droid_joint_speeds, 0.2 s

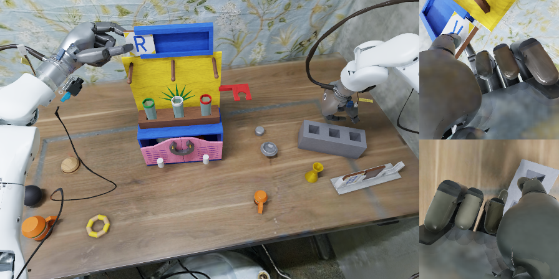R joints 4 -61 -57 -66 -62 59 48, 557 -521 125, -10 -79 -60, -77 -32 55, 24, tips -52 -143 235, -50 -176 235, -22 -139 139, -2 -145 133, 13 -153 127. L joints 20 28 16 -76 -12 -7 -31, 690 95 402, -7 -97 -25, 100 -7 -1, 6, tips -47 162 213, -48 178 214, -21 150 135, -3 156 125, 14 163 110. Camera 108 26 793, 57 -12 -82, -20 -98 0

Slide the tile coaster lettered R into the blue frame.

[0.00, 0.00, 0.00, 0.00, 0.00, 0.00, 0.00, 0.72, 0.000, 0.000, 0.000, 0.000, 0.000, 0.000, 0.000, 0.000, 0.000, 0.000, 0.000, 0.000, 0.000, 0.000, 0.000, 0.01, -0.02, 0.02, -0.04, 0.02, 0.03, 0.04, 1.00, 0.000, 0.000, 0.000, 0.000, 0.000, 0.000, 0.000, 0.000, 0.000, 0.000, 0.000, 0.000, 0.000, 0.000, 0.000]
